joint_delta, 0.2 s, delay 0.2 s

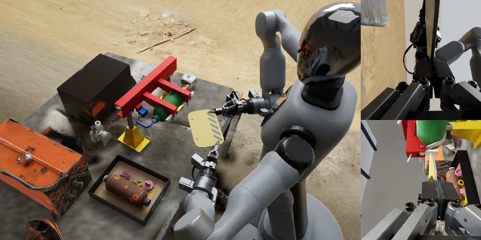R joints 32 50 -141 128 -166 38 -87, 365 -74 214, 76 64 -2, -2 -1 -100, 3. L joints 144 20 -53 -118 -132 9 52, 263 60 212, 18 -98 1, 2 1 100, 4. Camera 40 778 1189, 32 -58 -75, -87 -49 1

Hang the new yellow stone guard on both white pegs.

R500500500500500499500527 L498497500498502501497496
